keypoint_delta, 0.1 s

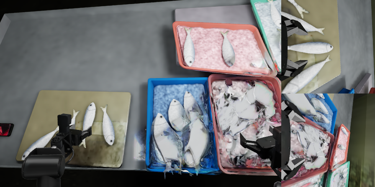R 353 781 198, -14 57 81, 98 -4 20, 107. L -391 886 255, 10 76 64, 99 0 -15, 80. Camera 959, -10 90 43, 99 11 0

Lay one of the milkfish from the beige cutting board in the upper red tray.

L505527522503503498494501499
